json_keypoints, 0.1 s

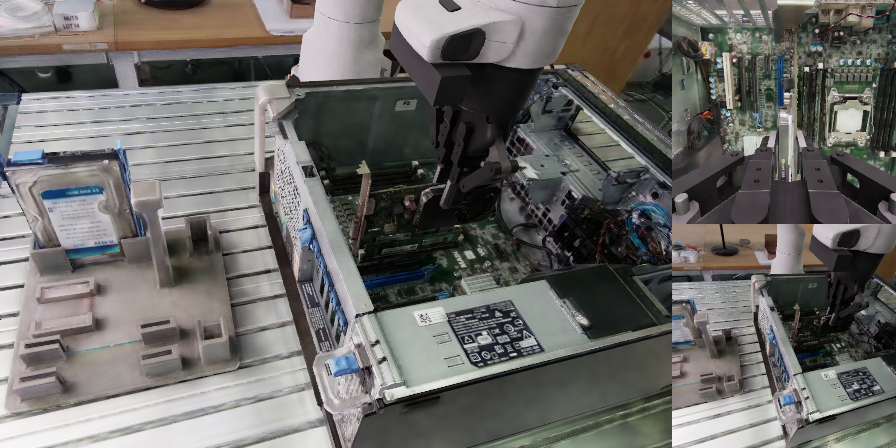R 380 234 171, -2 0 -100, -80 -59 2, 14. Camera 791 213 485, -69 -15 -71, -33 94 12
{"arm": {"points": [382.0, 233.8, 291.2, 393.6, 243.9, 171.0, 366.0, 223.5, 171.5]}}

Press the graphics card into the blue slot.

{"arm": {"points": [392.8, 235.7, 262.2, 400.7, 241.6, 142.2, 384.6, 229.8, 142.3]}}
